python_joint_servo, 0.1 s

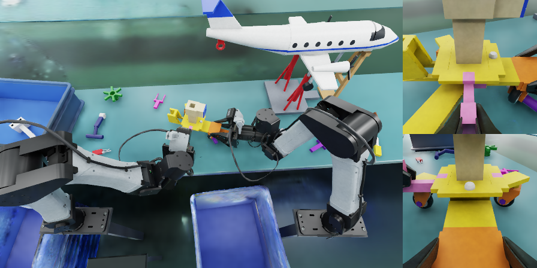R joints 36 122 41 67 -38 -9, 309 -47 57, 25 95 -19, 97 -26 0, 50. L joints -72 106 43 32 -52 -27, 255 55 85, 91 -25 -32, -26 -97 1, 10. Camera -85 -3 714, 49 1 -87, 1 -100 -1
right.servo_j([0.628, 2.137, 0.718, 1.175, -0.668, -0.149])
right.gripper.move(0.050)
left.servo_j([-1.251, 1.850, 0.747, 0.552, -0.908, -0.465])
left.gripper.move(0.010)

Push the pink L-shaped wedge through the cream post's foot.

right.servo_j([0.641, 2.145, 0.714, 1.179, -0.736, -0.150])
right.gripper.move(0.038)
left.servo_j([-1.246, 1.848, 0.747, 0.566, -0.914, -0.471])
left.gripper.move(0.008)
